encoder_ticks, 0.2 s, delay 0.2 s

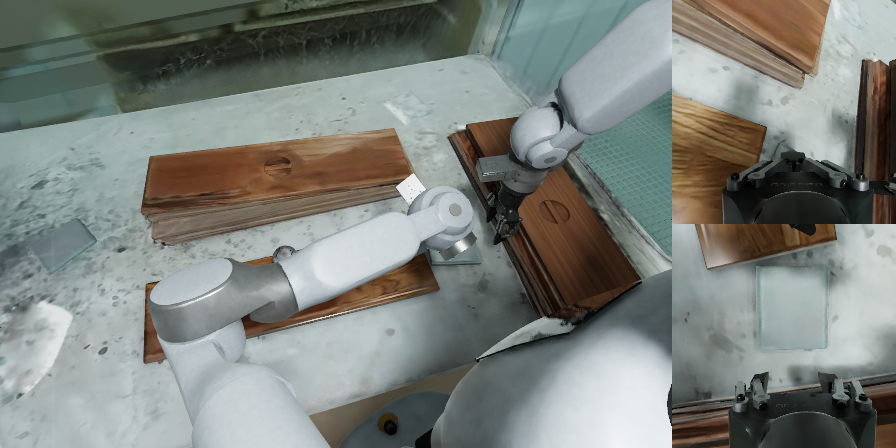R joints -123 -56 31 112 83 -22 -9, 321 -353 67, -2 -4 -100, 89 -47 0, 61. L joints 7 -79 64 -98 -130 -11 -60, 402 -224 101, 39 -44 -81, -4 -89 46, 0. Camera 88 196 809, 49 -27 -83, -50 -87 -1
653,1415,2401,3324,2996,1796,1951,61,2130,1147,2773,936,569,1919,1368,0

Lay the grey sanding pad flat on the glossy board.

561,1407,2426,3278,2999,1815,1984,60,2176,1137,2810,998,602,1919,1432,0
